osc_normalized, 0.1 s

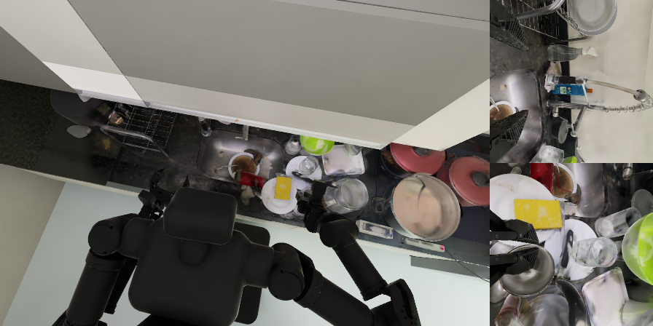R 301 -330 257, 52 6 -85, 0 -100 -7, 7. L 273 215 383, 96 -18 -24, -18 -98 2, 95. Camera 60 -113 1340, 29 6 -95, 20 -98 0

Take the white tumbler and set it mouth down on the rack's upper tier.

[-0.006, 0.005, 0.102, 0.000, 0.000, 0.000, 1.00, -0.012, -0.029, 0.015, -0.120, 0.046, -0.002, -1.00]
